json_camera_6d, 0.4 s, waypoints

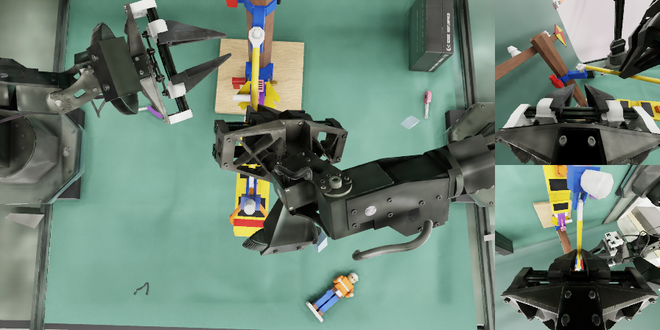R 10 -67 521, -33 -48 81, -94 5 -35, 9. L -39 -155 524, 93 -33 16, 29 93 22, 21. Camera 795, -3 -17 -98
{"right": {"position": [0.010, -0.067, 0.521], "rotation": [-0.125, 0.873, 0.471, -0.936, 0.053, -0.347], "gripper": 0.009}, "left": {"position": [-0.039, -0.155, 0.524], "rotation": [0.219, 0.161, -0.962, 0.290, 0.931, 0.222], "gripper": 0.021}}

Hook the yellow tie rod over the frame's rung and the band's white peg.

{"right": {"position": [0.012, -0.065, 0.526], "rotation": [-0.125, 0.885, 0.449, -0.937, 0.044, -0.348], "gripper": 0.008}, "left": {"position": [-0.039, -0.155, 0.524], "rotation": [0.220, 0.160, -0.962, 0.290, 0.931, 0.221], "gripper": 0.022}}
